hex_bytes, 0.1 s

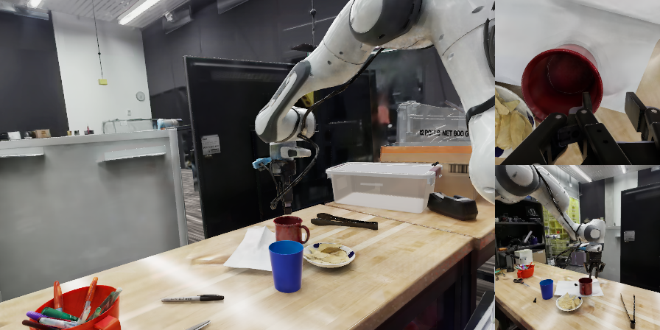R 110 273 924, 0 99 -12, 0 12 99, 39. Camera 373, -1 13 99, 100 7 0

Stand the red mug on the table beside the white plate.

8137F985D8008008008CE
